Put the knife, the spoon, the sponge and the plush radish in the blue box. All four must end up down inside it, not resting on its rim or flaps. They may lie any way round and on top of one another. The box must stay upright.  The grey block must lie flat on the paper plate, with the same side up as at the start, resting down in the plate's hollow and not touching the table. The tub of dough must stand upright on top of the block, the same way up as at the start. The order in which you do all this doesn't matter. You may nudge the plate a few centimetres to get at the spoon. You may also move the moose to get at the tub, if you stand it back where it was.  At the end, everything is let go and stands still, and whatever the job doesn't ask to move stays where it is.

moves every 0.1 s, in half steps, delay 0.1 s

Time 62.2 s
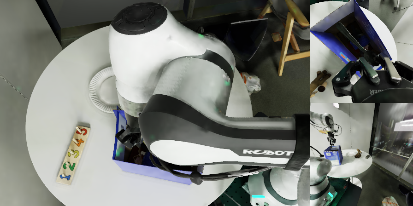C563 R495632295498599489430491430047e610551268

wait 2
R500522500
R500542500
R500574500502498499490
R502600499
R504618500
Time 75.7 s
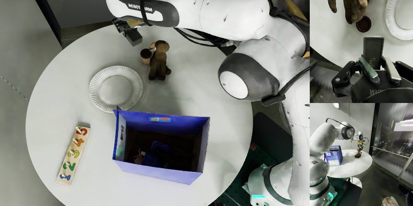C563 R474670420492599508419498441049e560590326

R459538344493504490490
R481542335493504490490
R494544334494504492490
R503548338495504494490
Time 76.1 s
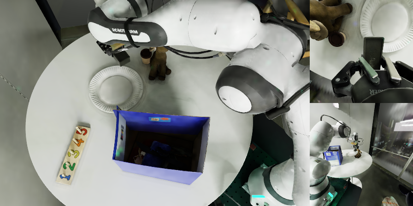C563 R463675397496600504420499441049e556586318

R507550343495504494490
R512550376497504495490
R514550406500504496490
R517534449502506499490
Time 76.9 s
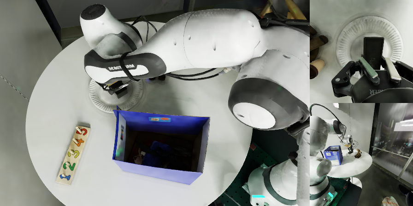C563 R462686369501600499420500439049e556579309

R509498505503506501490
R508500503
R505502502
hold
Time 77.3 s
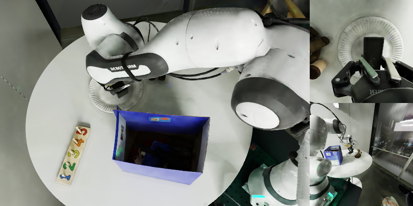C563 R463686370500600500419500441049e557578309

hold
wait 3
R497510499
R494520496
R493530495
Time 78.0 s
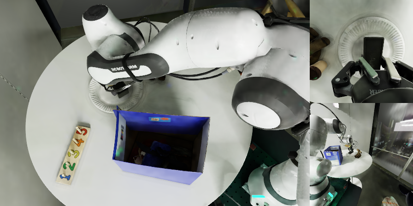C563 R463686370500600500419500442049e557578309

R491540495
R489544496
R489544496
R488534499
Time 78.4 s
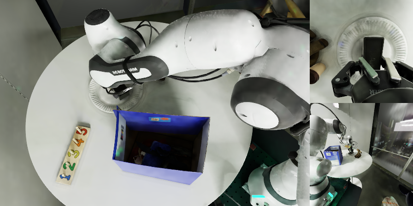C563 R463690369500600500419500442049e556579309

R488524499
R488514499
R488510499
R488510499
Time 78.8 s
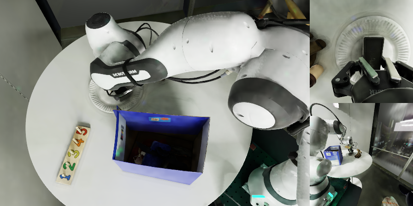C563 R463692369500600500419500442049e556579309

R488510499
R489510501
R490508503
R491506504
R493502504
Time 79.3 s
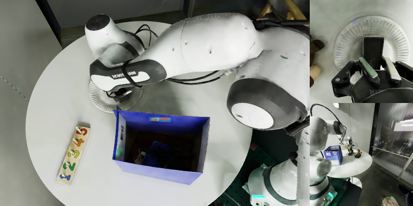C563 R463694369500600500419500441049e555580309

R496500504
hold
hold
hold
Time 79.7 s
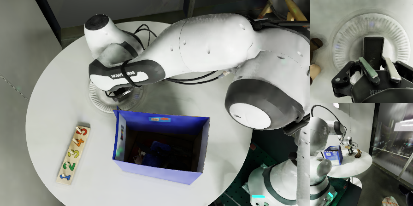C563 R462694369500600500419500441049e555581310

hold
hold
R504500498500500500520
R504500498500500500520
R504500498500500500520
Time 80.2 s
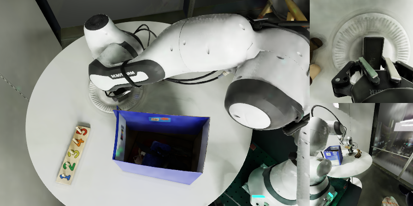C563 R462694369500600500419500441052e555581310

R504498498500500500514
R502498499500500500505
hold
hold
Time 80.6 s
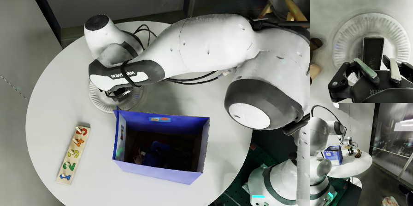C563 R462694369500600500419500441069e555581310

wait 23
R500478500
R500458500
R506436508501496497500
R512422516500490496500
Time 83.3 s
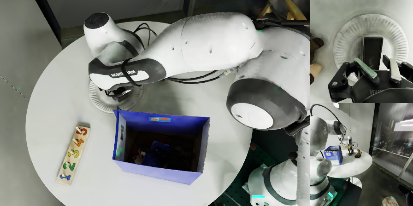C563 R462691369500600500419500441069e556580309

R532418547498472492500
R546420575496452488500
R562426608495436485500
R569432627492426484500
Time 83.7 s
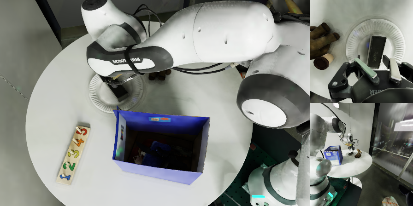C563 R468679375504600501427504431069e559576309

R568440634489422483500
R564448634487418482500
R552466624485424483500
R543482615484430486500
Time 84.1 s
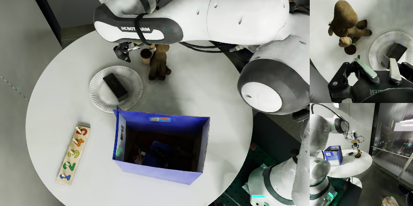C563 R483666393514599500458506410069e562578315

R526504590486446489500
R514522569488460493500
R499526543491474495500
R488522526495482498500
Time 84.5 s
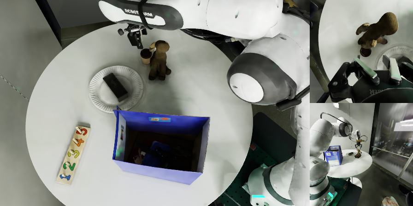C563 R491664405521598499481503402069e561584322

R481516516496488502500
R480510510496492502500
R485508510496492502500
R487508511496494502500
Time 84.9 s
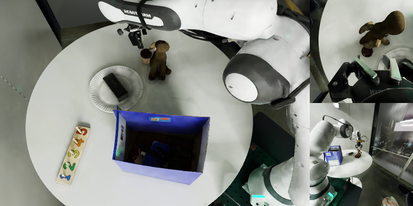C563 R491666406522598499485502401069e560587324

R487508513
R488504512
R491498509
R496494504
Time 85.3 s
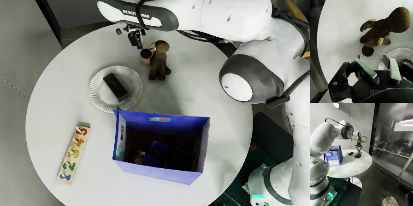C563 R489667407522598497487500401069e559589325

R497492499
R499494498
R501498497
R503500496
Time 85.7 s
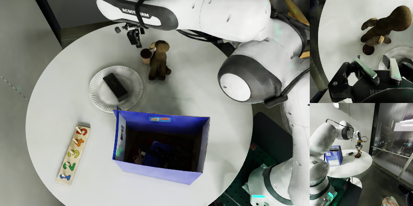C563 R489667408521598498487501401069e559590326

R503502496
R503502496
R503502496
R503502496
R503502496
R503502496
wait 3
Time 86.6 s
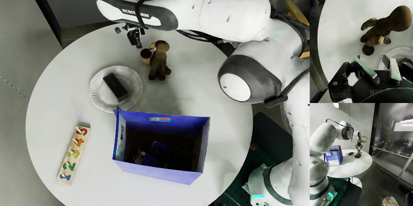C563 R489667408521598497487500401069e559590326

hold
R500496500
R506516499
R510538497
R515560499
R520576499502498499500
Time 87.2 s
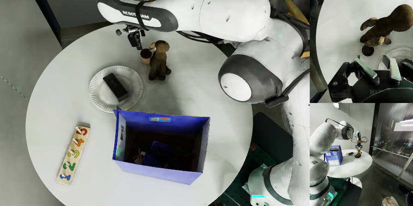C563 R489670407521598497487500401069e559590325

R523582502
R523582502
R521572503
R518562505
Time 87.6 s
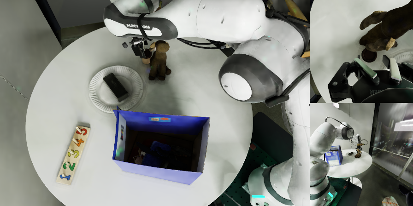C563 R492682406523597497489500401069e560590326

R512538505
R505518506
R502506508
R500500509
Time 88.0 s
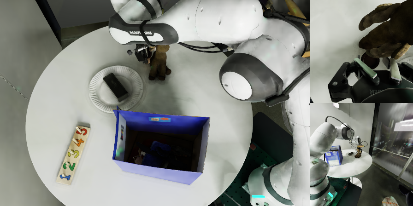C563 R494689406523597497489499401069e560590326

R500498509
R502498508
R503498505
hold
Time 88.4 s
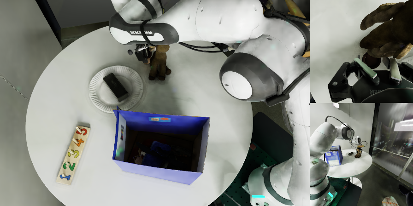C563 R494689407522598498489500401069e560590326

hold
hold
hold
hold
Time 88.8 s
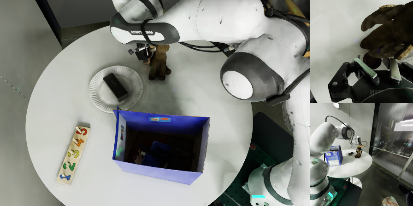C563 R494689407522598498488501401068e560589326

R497500499500500500460
R497500499500500500460
R497500499500500500460
R497500499500500500460
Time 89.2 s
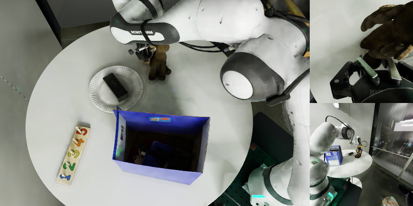C563 R494689407522598498488501401054e560589326

R497500499500500500460
R497500499500500500460
R493478499500500500460
R488456499
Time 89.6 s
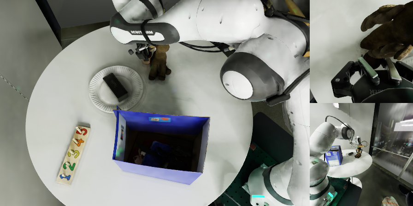C563 R494688407522598498488501401050e560589326

R483428502
R480408501
R469418495497498499490
R458438487497496499490
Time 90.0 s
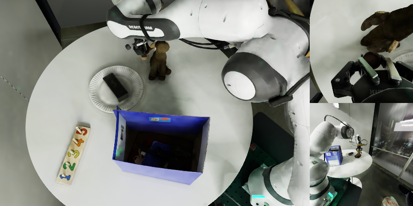C563 R492680407521598500488502401050e560588325

R437470471497486499490
R420494455496480497490
R418496429496470497490
R422492409496460497490
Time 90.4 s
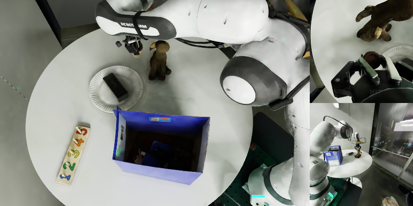C563 R483673402520598501493502400050e558588322

R425486390496452497490
R431480373496446497490
R440480374496446497490
R450480380498448496490
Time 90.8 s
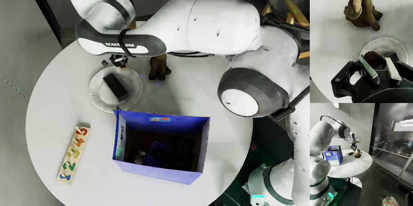C563 R469672385520598505515502401050e554587316

R468494413498460496490
R482506442498468496490
R497510477497480499490
R506510499497488499490
